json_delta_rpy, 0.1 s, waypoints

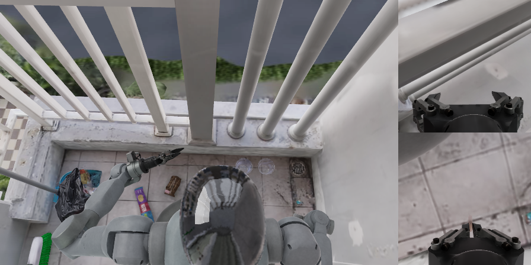R 61 -424 97, -5 -2 -100, 95 -31 -4, 6. L 368 128 396, 29 -92 26, -50 9 86, 96. Camera -4 30 1555, 37 2 -93, 1 -100 -1

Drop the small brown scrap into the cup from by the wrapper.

{"right": {"position": {"x": 123.4, "y": 35.4, "z": -24.7}, "rotation": {"roll": 3.8, "pitch": -5.1, "yaw": -10.8}, "grip": 0.00}, "left": {"position": {"x": 0.1, "y": 0.0, "z": -0.1}, "rotation": {"roll": 0.0, "pitch": 0.1, "yaw": -0.3}}}
